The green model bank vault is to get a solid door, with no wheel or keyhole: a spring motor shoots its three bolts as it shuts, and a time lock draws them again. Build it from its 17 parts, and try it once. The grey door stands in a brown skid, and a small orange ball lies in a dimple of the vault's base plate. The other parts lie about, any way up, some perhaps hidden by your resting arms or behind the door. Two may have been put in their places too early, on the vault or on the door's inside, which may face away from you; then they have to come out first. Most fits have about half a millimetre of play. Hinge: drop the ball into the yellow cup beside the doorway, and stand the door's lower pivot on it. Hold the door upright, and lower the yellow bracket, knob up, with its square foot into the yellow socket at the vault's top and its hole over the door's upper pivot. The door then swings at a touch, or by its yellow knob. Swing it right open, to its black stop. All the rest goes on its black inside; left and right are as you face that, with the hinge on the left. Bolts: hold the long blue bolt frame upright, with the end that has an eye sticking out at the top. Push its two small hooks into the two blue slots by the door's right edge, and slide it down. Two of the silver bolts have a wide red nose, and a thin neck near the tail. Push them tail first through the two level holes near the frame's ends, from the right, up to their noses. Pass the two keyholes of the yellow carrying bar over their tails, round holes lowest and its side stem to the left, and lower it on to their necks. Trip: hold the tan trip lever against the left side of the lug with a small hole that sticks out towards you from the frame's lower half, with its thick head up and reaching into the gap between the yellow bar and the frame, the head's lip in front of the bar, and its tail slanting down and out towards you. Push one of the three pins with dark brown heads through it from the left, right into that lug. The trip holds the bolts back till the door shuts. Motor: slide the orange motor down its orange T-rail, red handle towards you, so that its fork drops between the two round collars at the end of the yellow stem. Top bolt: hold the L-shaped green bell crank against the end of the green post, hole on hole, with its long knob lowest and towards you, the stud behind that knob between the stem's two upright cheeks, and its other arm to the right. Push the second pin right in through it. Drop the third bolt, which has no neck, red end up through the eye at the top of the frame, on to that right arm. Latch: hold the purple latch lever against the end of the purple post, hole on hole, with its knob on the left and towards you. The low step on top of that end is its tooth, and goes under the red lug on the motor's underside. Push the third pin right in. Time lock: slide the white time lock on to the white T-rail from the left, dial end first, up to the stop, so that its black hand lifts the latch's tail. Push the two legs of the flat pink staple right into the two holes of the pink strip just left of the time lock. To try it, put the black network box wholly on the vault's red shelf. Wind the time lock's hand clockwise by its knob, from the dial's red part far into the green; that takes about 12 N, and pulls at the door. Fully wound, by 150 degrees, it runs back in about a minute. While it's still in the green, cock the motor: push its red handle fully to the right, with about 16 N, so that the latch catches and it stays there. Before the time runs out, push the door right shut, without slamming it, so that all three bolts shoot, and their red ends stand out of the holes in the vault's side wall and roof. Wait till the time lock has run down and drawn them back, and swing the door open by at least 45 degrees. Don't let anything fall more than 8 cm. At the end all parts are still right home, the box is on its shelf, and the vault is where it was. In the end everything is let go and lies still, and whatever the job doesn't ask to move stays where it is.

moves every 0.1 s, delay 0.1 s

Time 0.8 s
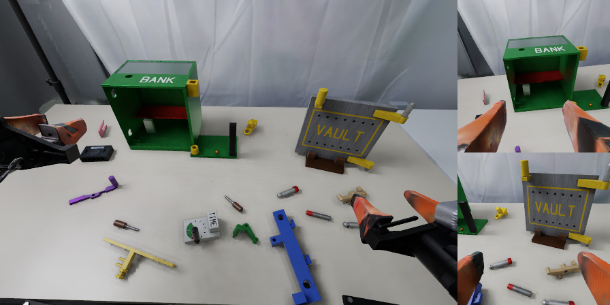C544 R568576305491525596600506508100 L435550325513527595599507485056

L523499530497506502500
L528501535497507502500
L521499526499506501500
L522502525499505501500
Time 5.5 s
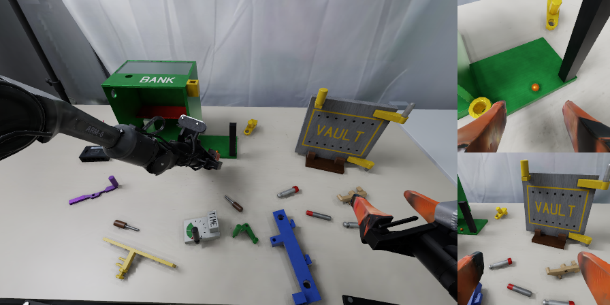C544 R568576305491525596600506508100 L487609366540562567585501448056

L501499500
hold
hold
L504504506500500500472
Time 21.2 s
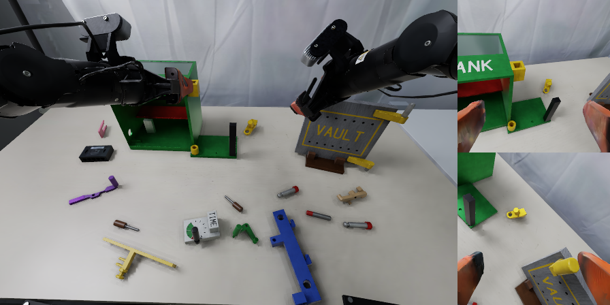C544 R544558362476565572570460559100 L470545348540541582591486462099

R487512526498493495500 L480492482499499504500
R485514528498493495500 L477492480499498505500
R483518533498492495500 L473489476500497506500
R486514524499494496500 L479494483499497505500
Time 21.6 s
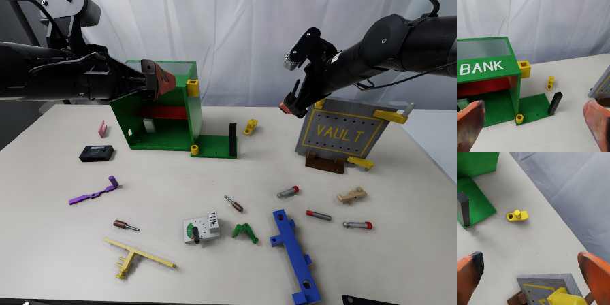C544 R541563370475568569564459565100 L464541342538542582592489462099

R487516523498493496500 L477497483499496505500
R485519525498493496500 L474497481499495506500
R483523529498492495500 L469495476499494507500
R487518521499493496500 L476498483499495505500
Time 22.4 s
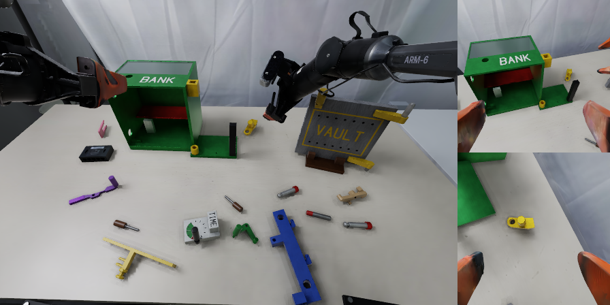C544 R533579385472574561549456576100 L449534328526544586596501471099

R487522516498493497500 L485503492498495503500
R486525517499493497500 L493505499498497502500
R485528519499492497500 L495505501
R488524515499494497500 L498503501
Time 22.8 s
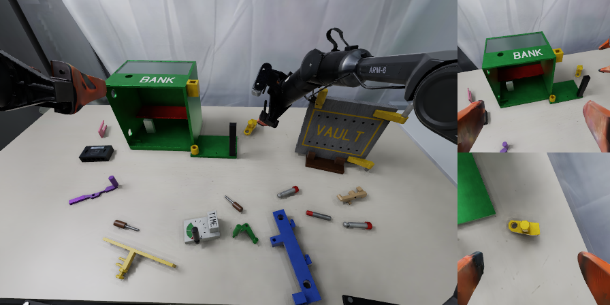C544 R529588391471577557541457580100 L444534325520545587597504475099

R490520512499495498500 L499503501
R491516510500495498500 L499503501
R491514509500495498500 L499503502
R492512507500496499500 L499503502
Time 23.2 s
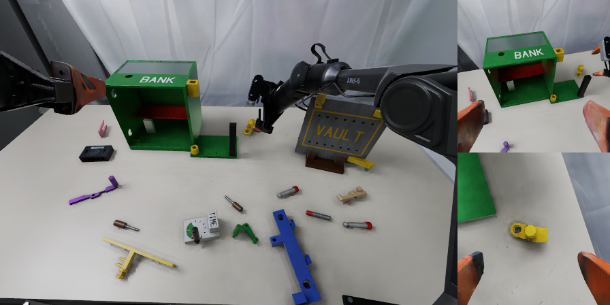C544 R527597395470579553534457583100 L444534325520545587597505476099

R493510506500497499500 L499503501
R493507505 L499503501
R494505505500498500500 L499503502
R494504505 L499503502
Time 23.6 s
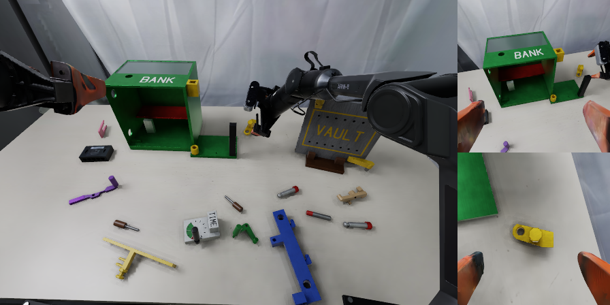C544 R525601396470580552532457584100 L444534325520545587597505476099

R495504505500497500500 L499503502
R494505504 L499503502
R495503503 L499503502
R497500502 L499503502
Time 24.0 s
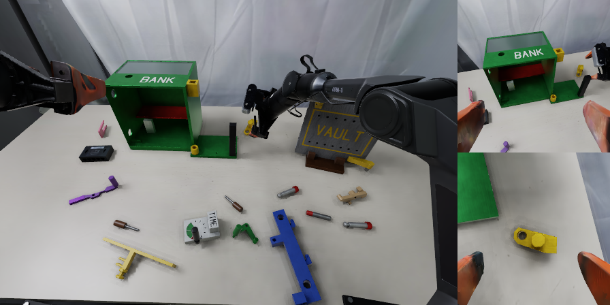C544 R524604397469580551529457585100 L444534325520545587597505476099

R497497502 L499503502
R497496502 L499503501
R497496501 L499503501
R498497501 L499502501
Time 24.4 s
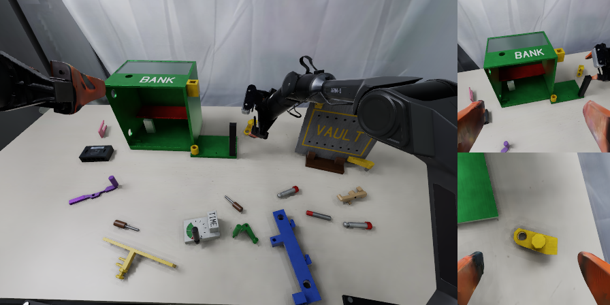C544 R524604397469580551529457585100 L443534325519545587597505476099

R498498500 L500502501
R498497501 L500502501
R498498501
R498498500
R498498500
R498498501
R498498501
R498497501
R498497501
R498497501
R498497501
R496503506501500499460
R494509511501500499460
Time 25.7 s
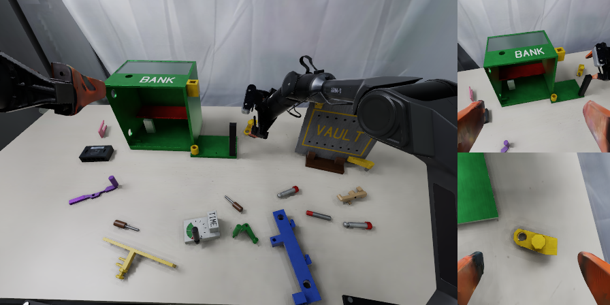C544 R524604398468580551529457585093 L443534325519546587597505476099

R494514513501501499460
R495515513501501499468
R496512511501502499481
R497506509502501499493
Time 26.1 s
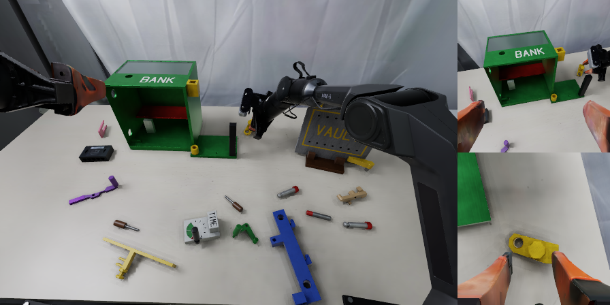C544 R522610401470580551529457585036 L443534325519546587597505476099

R498503508
R498502509503501499500
R498503509503502499500
R498503509
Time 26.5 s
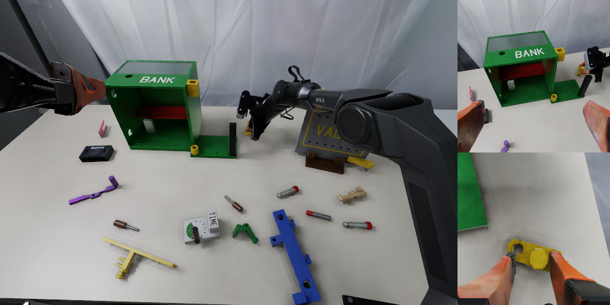C544 R521612403471580552529456585035 L443534325519546587597505476099

R498503509
R498503509
R498501506
R499500504
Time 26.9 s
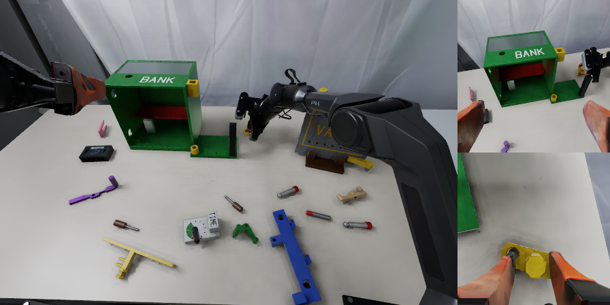C544 R520613405472580553529455584035 L443534325519546587597505476099

R500498502
R500497502
R500497502
R500497502
R500497502
R500498502
R500498502
R499498502
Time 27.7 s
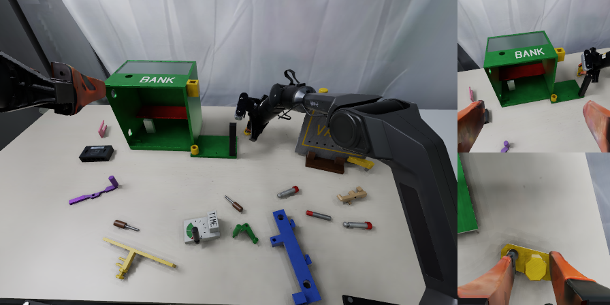C544 R520614405472580553529455584035 L443534325519546587597505476099

R499497502
R499498502
R500498501
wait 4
R500499501501500500465
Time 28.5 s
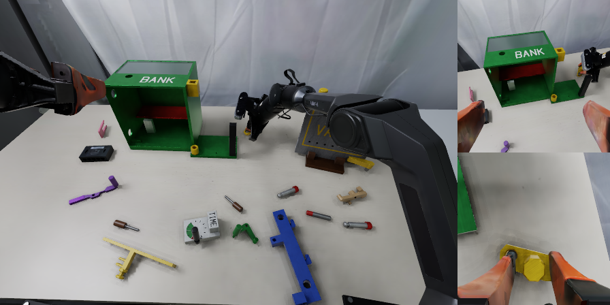C544 R520613405472580553530454584035 L443534325519546587597505476099

R500499501501500500465
R500500500500500500479
R500500500500500500483
R500500500500500500483
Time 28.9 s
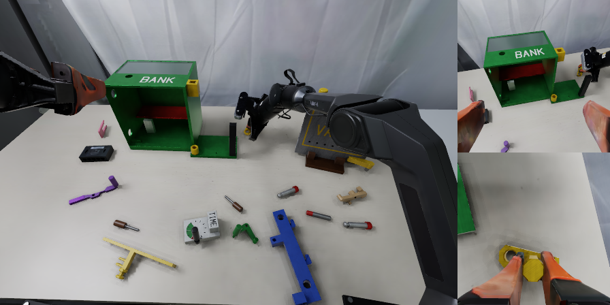C544 R520613406472579554530454584018 L443534325519546587597505476099

R500500500500500500483
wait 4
R499480498
R498460495
R495443485501501499490
R492430478502502498490
R490432467501504498490
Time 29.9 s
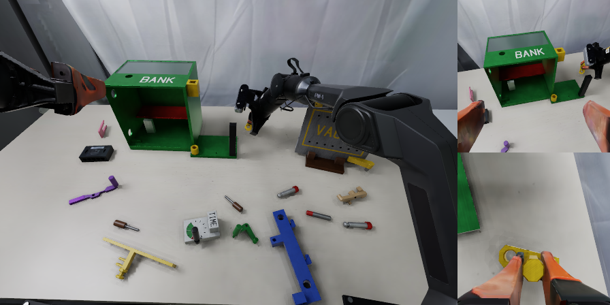C544 R520600403474580554530453583018 L443534325519546587597505476099

R489441456499505496490
R493460453497507496490
R495472455497507495490
R496478457497508495490
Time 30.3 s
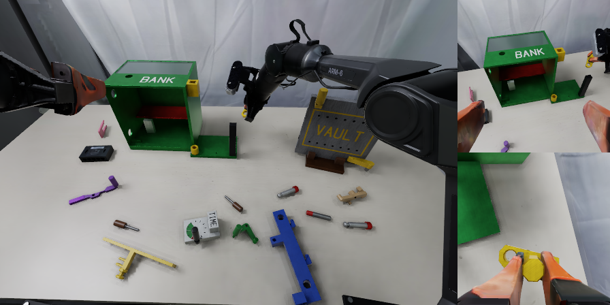C544 R515583389480581555532452582018 L443534325519546587597505476099

R500485471498506497490
R500489470499507497490
R499492466500508496490
R498492459500510495490
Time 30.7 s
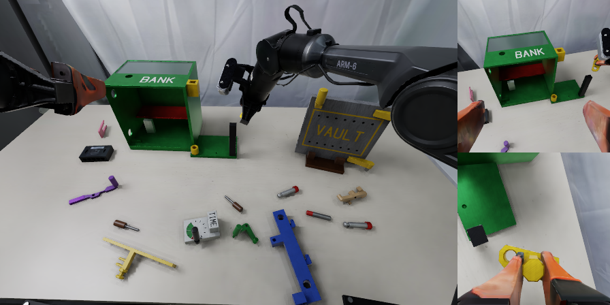C544 R515579379488583555536452580018 L443534325519546587597505476099

R497493468500507497490
R494497470501507498490
R492502468503508498490
R490505463503509498490
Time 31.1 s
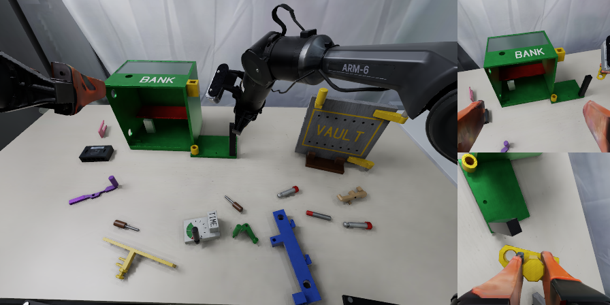C544 R512579367495582557541450576018 L443534325519546587597505476099

R483509464504507499490
R479511469504506501490
R476513472505505502490
R483508482504504502490
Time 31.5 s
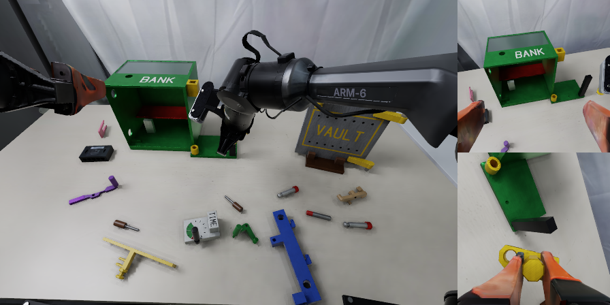C544 R504583355499580560545446571018 L443534325519546587597505476099

R480511486503502503490
R476515487502501504490
R471522484501500505490
R479519487501500503490
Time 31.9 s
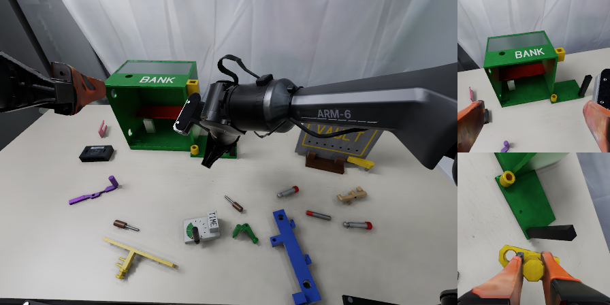C544 R497585351497578563548446569018 L443534325519546587597505476099

R478519488500500503490
R475521488500500504490
R470524487499499505490
R477517491500499504490
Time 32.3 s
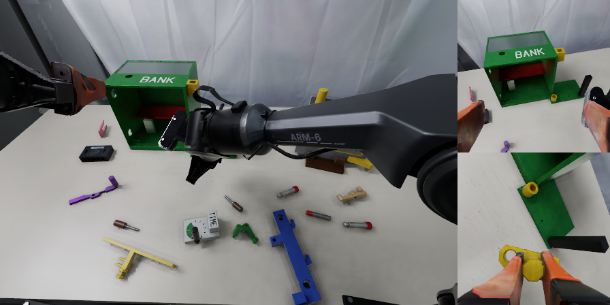C544 R489593347494578563550448569018 L443534325519546587597505476099

R475517491499499504490
R472517491499499505490
R469520490498499506490
R477516492499499504490
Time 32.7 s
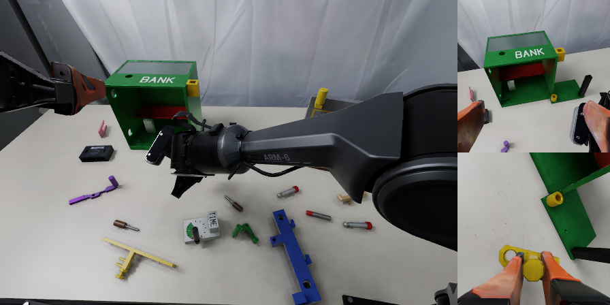C544 R479601342488579561552453571018 L443534325519546587597505476099

R481516494499499503490
R484515496500499503490
R487515498
R490512499500500502490
